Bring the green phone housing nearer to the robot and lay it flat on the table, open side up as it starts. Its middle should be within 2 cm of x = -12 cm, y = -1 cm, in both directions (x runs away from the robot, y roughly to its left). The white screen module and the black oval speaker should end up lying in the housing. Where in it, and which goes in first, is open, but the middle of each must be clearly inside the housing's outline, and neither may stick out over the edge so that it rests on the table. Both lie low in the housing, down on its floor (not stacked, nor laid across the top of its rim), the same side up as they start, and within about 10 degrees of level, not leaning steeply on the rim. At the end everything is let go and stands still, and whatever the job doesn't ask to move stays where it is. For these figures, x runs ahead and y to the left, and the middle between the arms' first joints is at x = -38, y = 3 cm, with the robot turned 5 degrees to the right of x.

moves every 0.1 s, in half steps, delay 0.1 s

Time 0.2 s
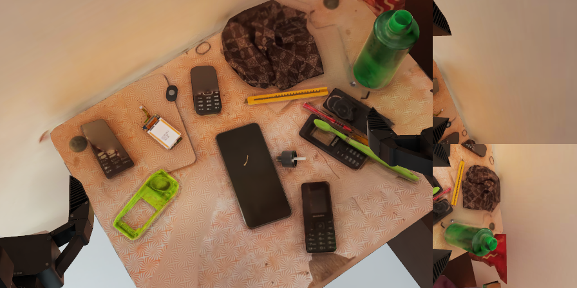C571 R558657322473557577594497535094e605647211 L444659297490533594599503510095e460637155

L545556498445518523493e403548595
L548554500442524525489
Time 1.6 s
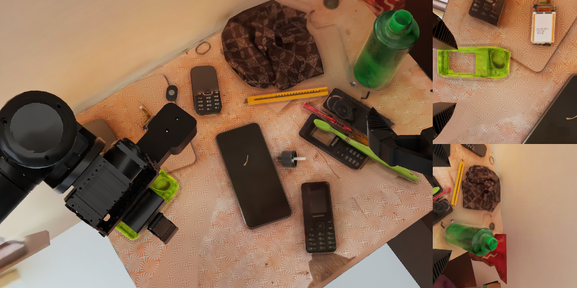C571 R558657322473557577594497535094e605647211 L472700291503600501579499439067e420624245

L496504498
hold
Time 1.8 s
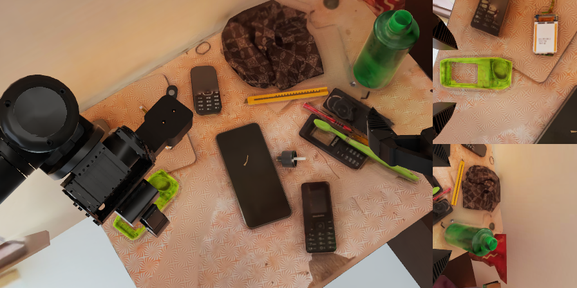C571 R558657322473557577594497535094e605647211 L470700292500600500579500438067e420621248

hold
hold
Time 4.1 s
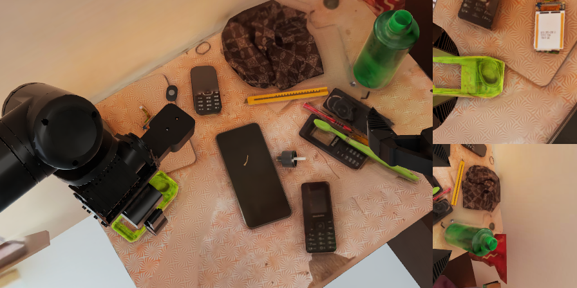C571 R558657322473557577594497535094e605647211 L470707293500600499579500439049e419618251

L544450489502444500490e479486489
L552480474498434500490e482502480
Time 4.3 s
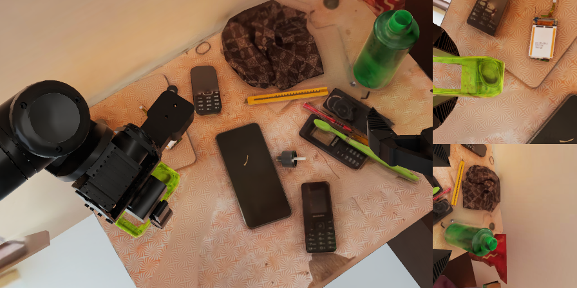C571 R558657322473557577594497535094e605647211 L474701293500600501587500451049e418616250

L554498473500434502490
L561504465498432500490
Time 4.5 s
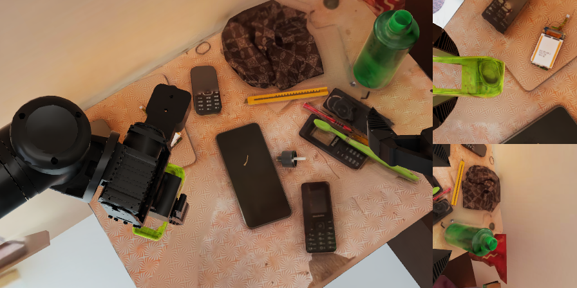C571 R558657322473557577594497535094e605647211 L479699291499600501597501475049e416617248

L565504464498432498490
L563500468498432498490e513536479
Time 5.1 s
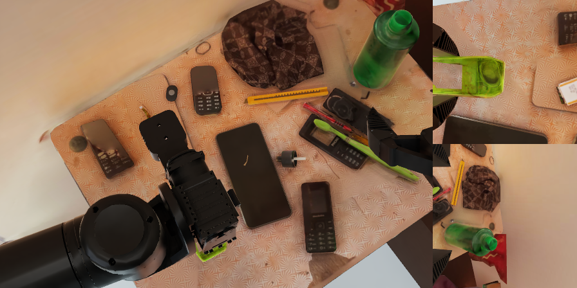C571 R558657322473557577594497535094e605647211 L497699284500600501586500552049e423629243

L575516465498450500490e570506555
L562520474500474500490
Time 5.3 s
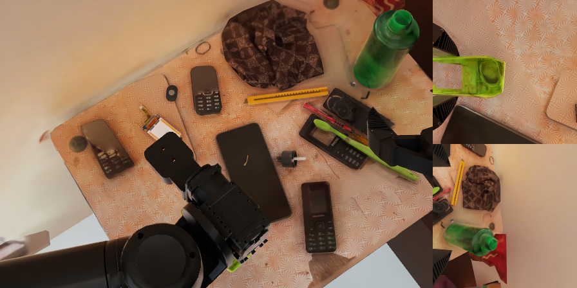C571 R558657322473557577594497535094e605647211 L505701280500600500572500569049e428631246

L545524478500494502490
L519518490
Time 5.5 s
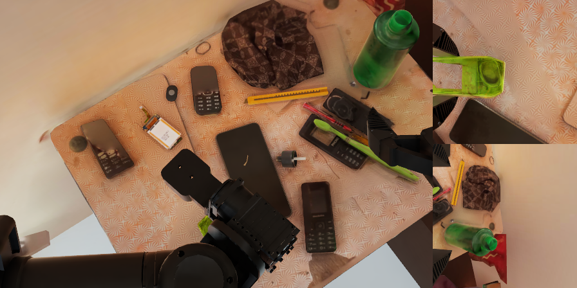C571 R558657322473557577594497535094e605647211 L511702278501600500567499574049e434632250

L507508493e509494511
Le500490512
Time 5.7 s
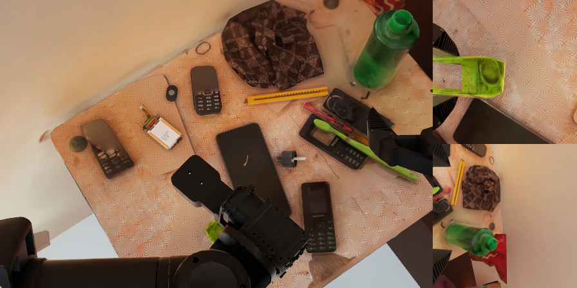C571 R558657322473557577594497535094e605647211 L512704277500600500567500574049e436633250

hold
hold
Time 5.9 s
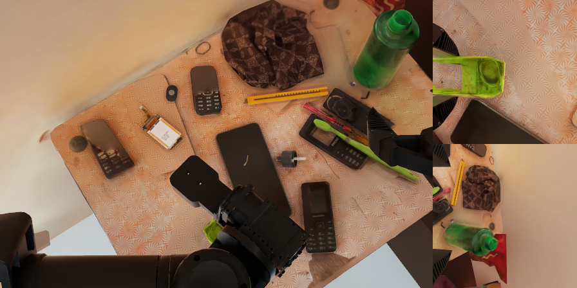C571 R558657322473557577594497535094e605647211 L512704277500600500567500575049e436632251

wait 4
L502516500
L504530499
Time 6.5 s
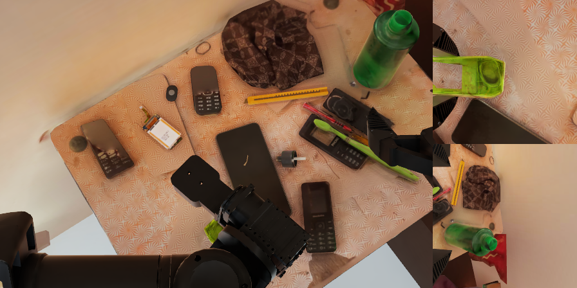C571 R558657322473557577594497535094e605647211 L513704277500600500567500574049e437632251

L501534496
L498528498e504486517
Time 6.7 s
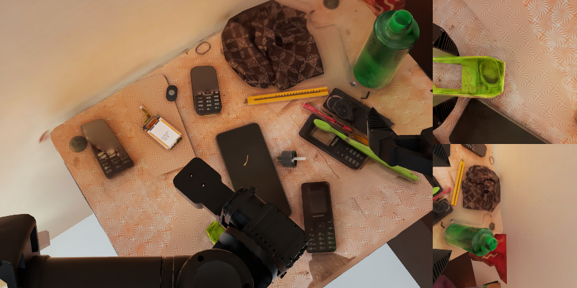C571 R558657322473557577594497535094e605647211 L513707277500600500567500574049e437633251

L498518500e503476527
L493508507
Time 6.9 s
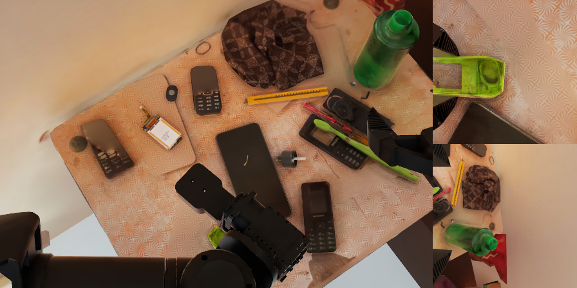C571 R558657322473557577594497535094e605647211 L514710276501600499567500574049e438632252

L496504503502500500514
L496504501500500500512
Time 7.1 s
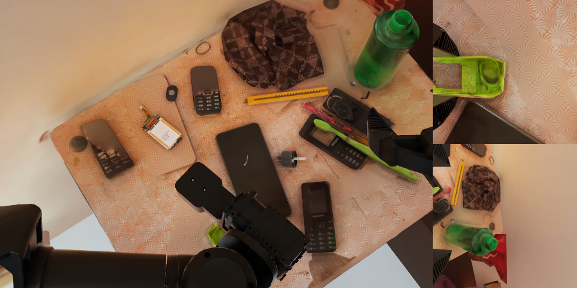C571 R558657322473557577594497535094e605647211 L513710276500600500567500574050e438630254

L496502501500500500509e502484516
Le502484516
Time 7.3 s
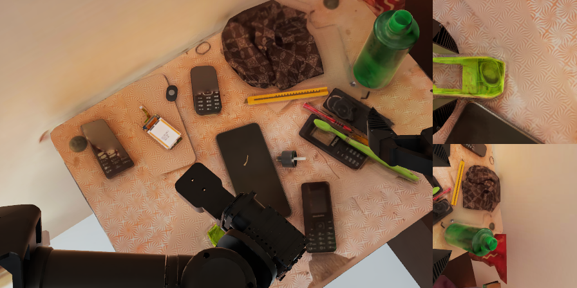C571 R558657322473557577594497535094e605647211 L513711276501600500567500574058e438630254

L497498506
hold
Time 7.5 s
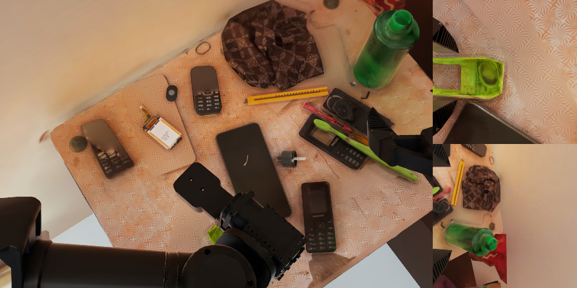C571 R558657322473557577594497535094e605647211 L513711277500600500567500574059e438629255

hold
hold
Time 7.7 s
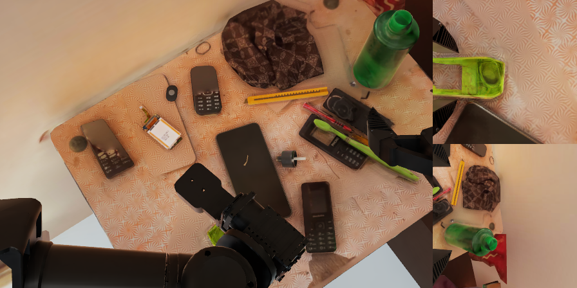C571 R558657322473557577594497535094e605647211 L513711276501600500567500574059e438629255

hold
hold
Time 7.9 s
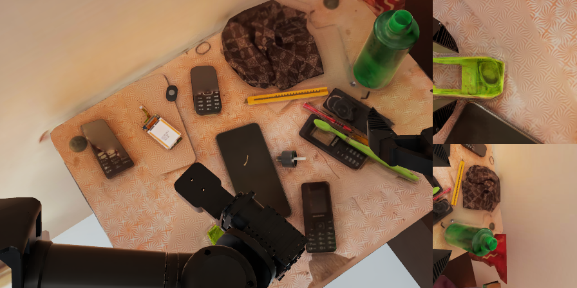C571 R558657322473557577594497535094e605647211 L513711277501600500567500574059e438629255

hold
hold
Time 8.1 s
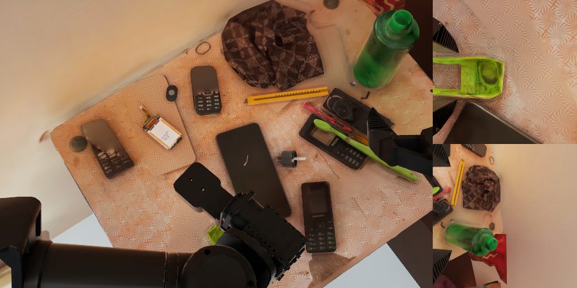C571 R558657322473557577594497535094e605647211 L513711277500600500567500574059e438628256

hold
L500472500
L498442502500502500500
L489444523502534500500
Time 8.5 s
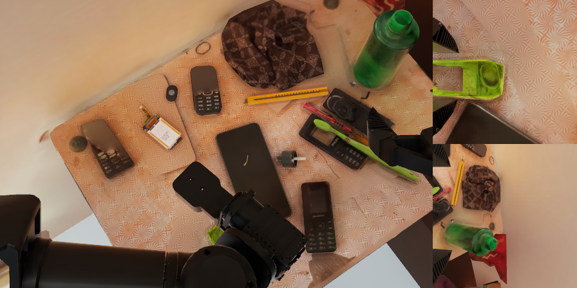C571 R558657322473557577594497535094e605647211 L512707276500600499567501574059e437627257

L479460542502562500500e457416539
L467478552502570500500e461408537
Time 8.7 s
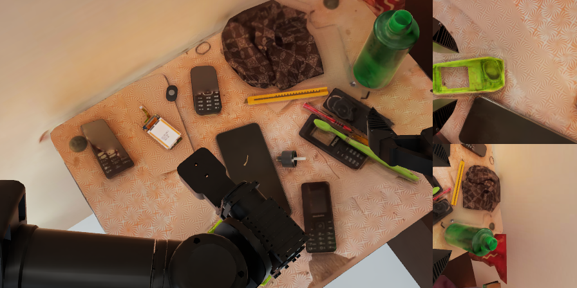C571 R558657322473557577594497535094e605647211 L512703278500600499579500561059e434621259

L463490556504572501500
L459498551502570502500
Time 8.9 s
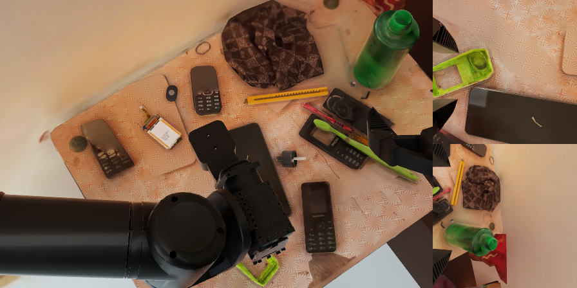C571 R558657322473557577594497535094e605647211 L509701283501600499593499537059e430612263

L461498552502570502500
L463498554502570502495
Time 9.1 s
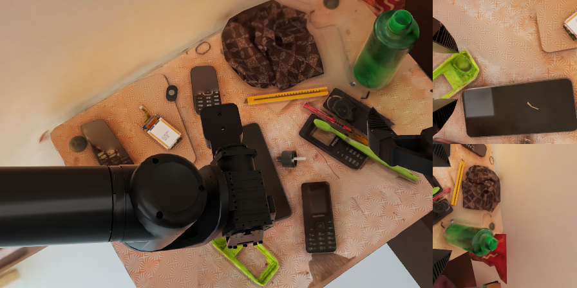C571 R558657322473557577594497535094e605647211 L506701287501600499599499511059e429606266

L463498552502570502495
L463498552502570502495e527470524
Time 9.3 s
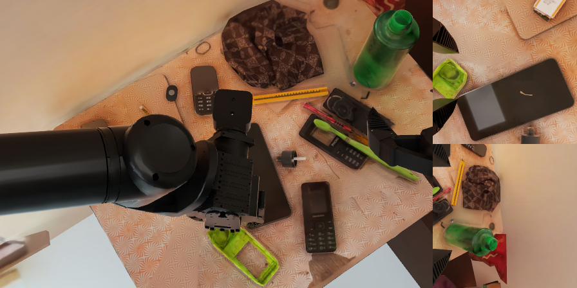C571 R558657322473557577594497535094e605647211 L503701291501600499599499484058e431600268

L463498552502570502500e532480520
L470498549502570500500
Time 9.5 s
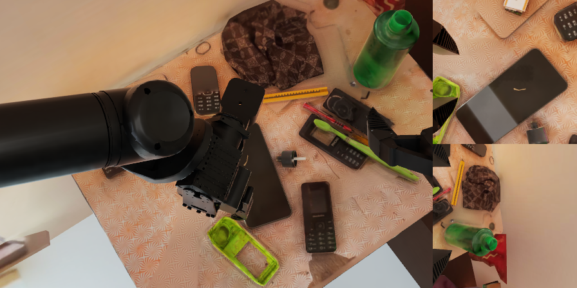C571 R558657322473557577594497535094e605647211 L499701296501600499591499458055e434597271

L469496551502572502500
L470494549502570502500
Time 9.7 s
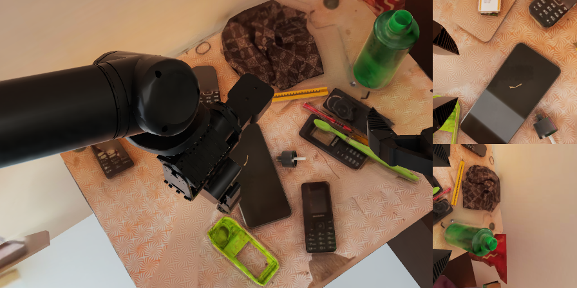C571 R558657322473557577594497535094e605647211 L496701301501600499576499435054e438595273

L472494547502570500500e513482508
L472494543500572500495e501476504
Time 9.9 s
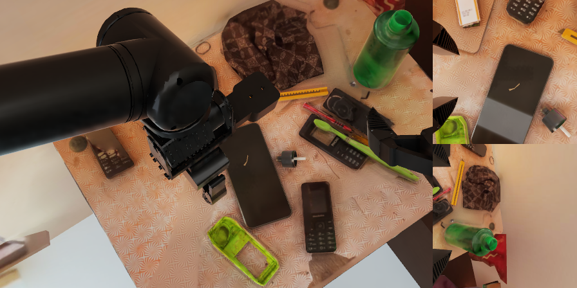C571 R558657322473557577594497535094e605647211 L492701306500600500557500418054e440592275

L475496537500576500495
L469498540502578502495
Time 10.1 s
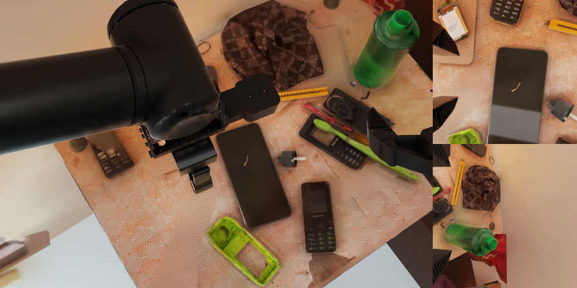C571 R558657322473557577594497535094e605647211 L490701311502600500534499406052e440589275

L463500538499574504500
L461500537499572504500e486480496
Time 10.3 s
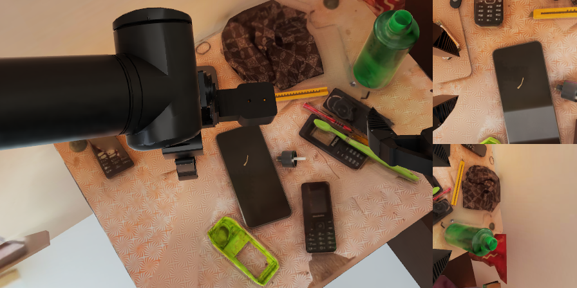C571 R558657322473557577594497535094e605647211 L488701315502600500505500400049e440584275

L458500541501572504500e479496491
L465504538500564500500
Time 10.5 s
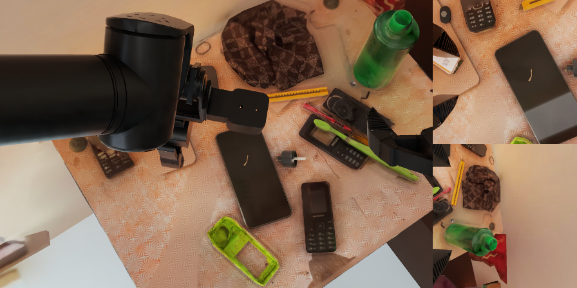C571 R558657322473557577594497535094e605647211 L484700319500600500477500403049e439582275

L467502536500560500500
L470500532502544502500
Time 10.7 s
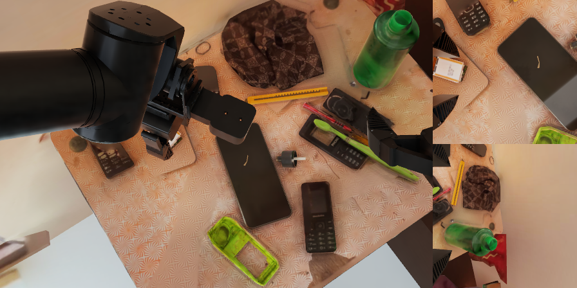C571 R558657322473557577594497535094e605647211 L482701323501600499454500411049e438582275

L479500524502532502500e492518497
L492500513500518500500e491518495
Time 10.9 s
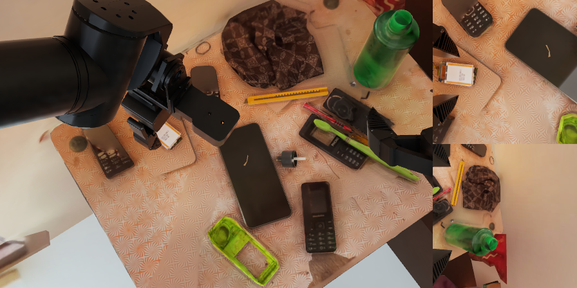C571 R558657322473557577594497535094e605647211 L478700326500600500441500419049e438583275

hold
hold
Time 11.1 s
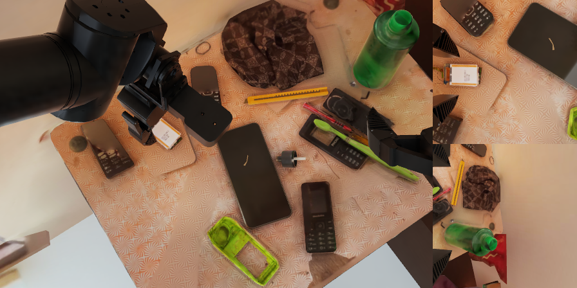C571 R558657322473557577594497535094e605647211 L478701327500600500437500422049e437584274

hold
hold
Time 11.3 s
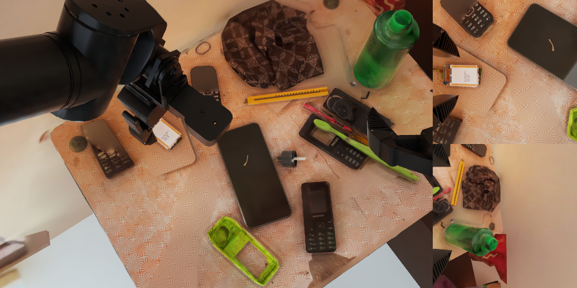C571 R558657322473557577594497535094e605647211 L478701327500600500437500422049e437585274

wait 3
L500518498
L500534498
L501540494
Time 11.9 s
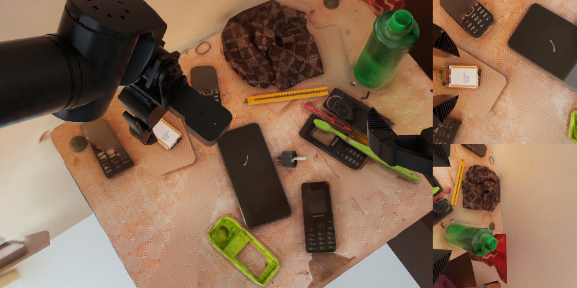C571 R558657322473557577594497535094e605647211 L478703327500600500438500422049e437586274

L499540496
L500530498e497538494
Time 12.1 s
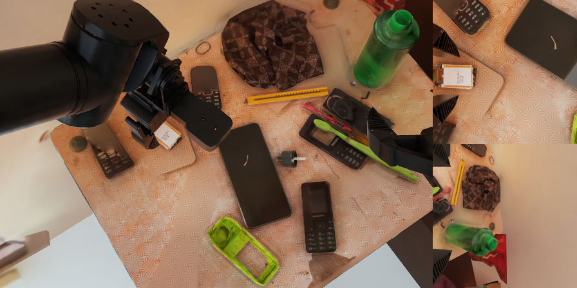C571 R558657322473557577594497535094e605647211 L478706327500600500437500422049e438589274

L500520498e493534491
L504510499
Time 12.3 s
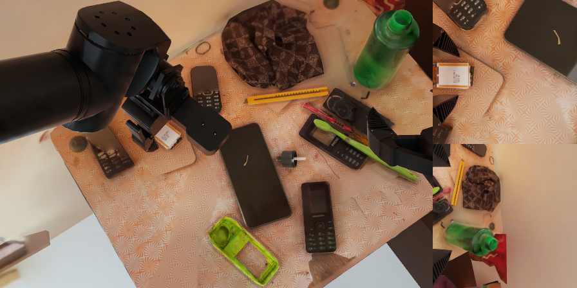C571 R558657322473557577594497535094e605647211 L478709327500600500437500423049e438592274

L502504500
L500502500500500500475
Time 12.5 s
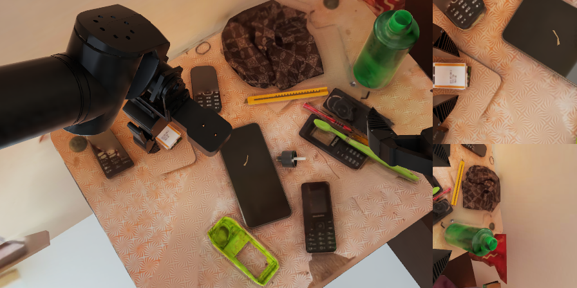C571 R558657322473557577594497535094e605647211 L478710326500600500437500422049e438594273

L500502500500500500475
L500500500500500500482
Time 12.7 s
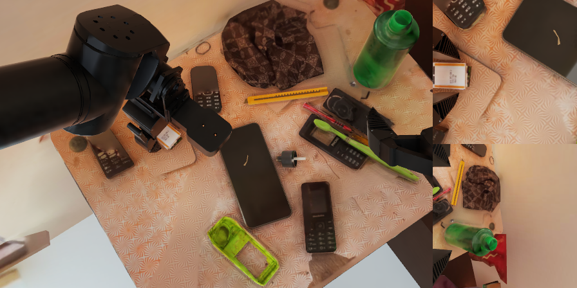C571 R558657322473557577594497535094e605647211 L478710326500600500437500422038e438594273

L500500500500500500491e495508495
L500500500500500500491e495508495
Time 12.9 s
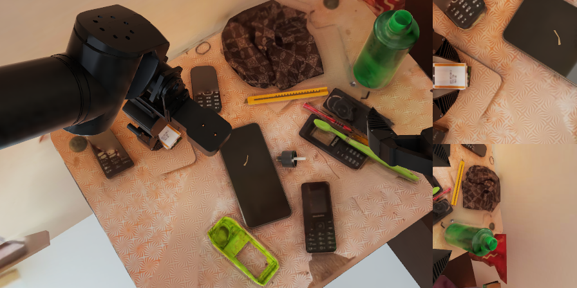C571 R558657322473557577594497535094e605647211 L478710327500600500437500422034e438594273

L502502500500498500491
hold
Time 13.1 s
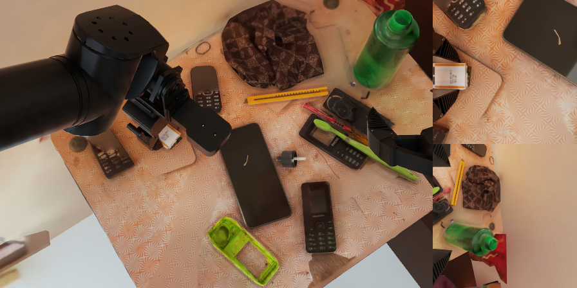C571 R558657322473557577594497535094e605647211 L478710327500600500437500422034e437595273

hold
hold
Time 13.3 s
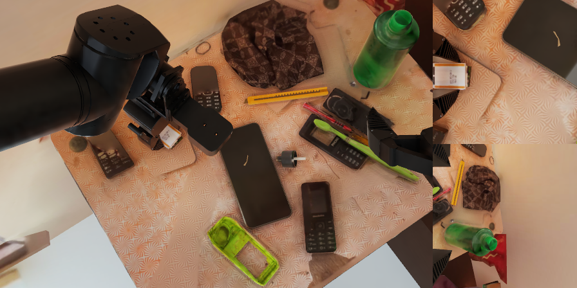C571 R558657322473557577594497535094e605647211 L478710327500600500438500422034e438595273

hold
L498476500
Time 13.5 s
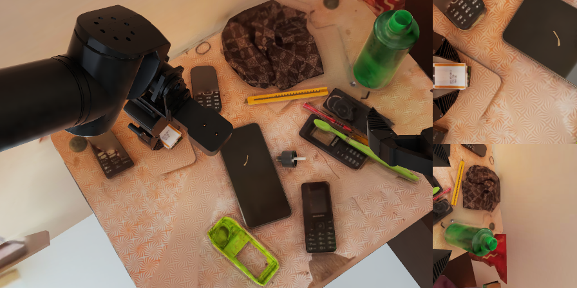C571 R558657322473557577594497535094e605647211 L478710327500600500437500422034e437595273

L498450500
L526438473502502498490
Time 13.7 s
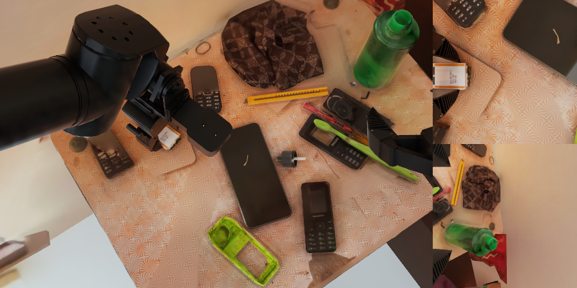C571 R558657322473557577594497535094e605647211 L478708326499600499438499422034e436593273

L550440442
L570466408498508498490e477486489
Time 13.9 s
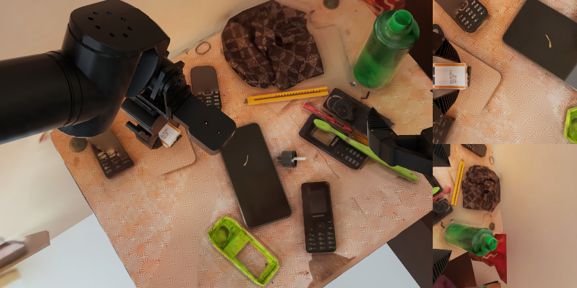C571 R558657322473557577594497535094e605647211 L480702323499600500438500421034e433589272

L575486401500508500490e489508493
L583500390498506498490
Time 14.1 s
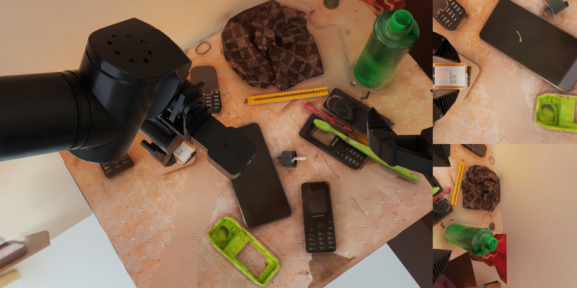C571 R558657322473557577594497535094e605647211 L486699314499600501437500423034e431587271

L585498390498508498490
L582496392498508498490
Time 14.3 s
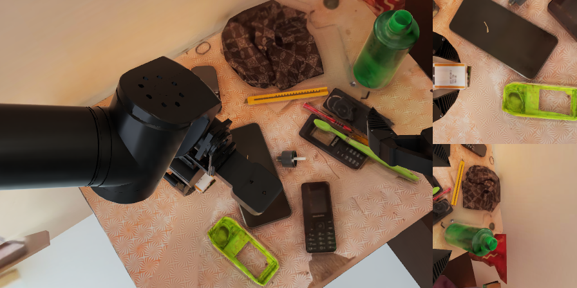C571 R558657322473557577594497535094e605647211 L494699303499600501436500424034e432589272

L581498389498508498490
L571508400498506498490e533550506
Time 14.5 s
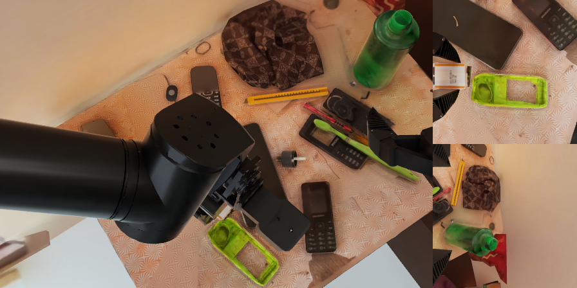C571 R558657322473557577594497535094e605647211 L502699292499600501434500425034e435591273

L566516412498506498490e536560503
L549522434
